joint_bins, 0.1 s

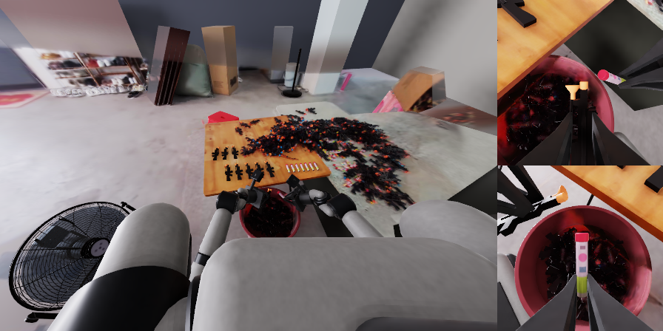R joints 24 39 -8 -133 -5 40 -44, 430 -100 507, 39 60 -70, 81 -58 -5, 9. L joints 25 16 -16 -132 -7 55 -40, 435 -5 525, 40 -70 -60, -66 -67 35, 18. Torso joints 382. Base. Camera 62 64 1108, 70 1 -72, 0 -100 -1

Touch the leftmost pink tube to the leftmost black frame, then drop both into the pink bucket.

128 124 125 143 123 117 130 0 130 125 127 145 124 108 132 0 128 128 128 128
